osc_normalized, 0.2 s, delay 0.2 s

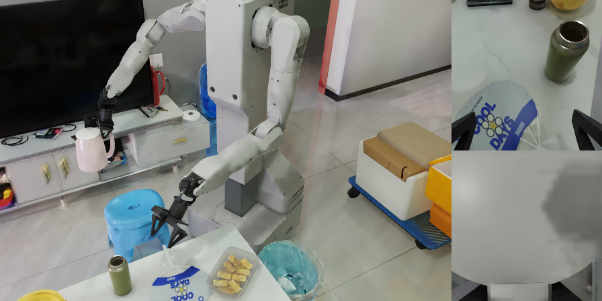R 373 -579 209, 25 -14 -96, -47 -88 0, 32. L 688 147 208, 74 -4 -67, -9 -99 -5, 89. Base. Camera 1336 932 1270, -65 -50 -56, -61 79 0

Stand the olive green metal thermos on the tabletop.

[0.000, 0.000, 0.000, 0.000, 0.000, 0.000, 1.00, 0.084, -0.129, -0.030, -0.001, 0.014, -0.022, -0.98, 0.000, 0.000, 0.000]
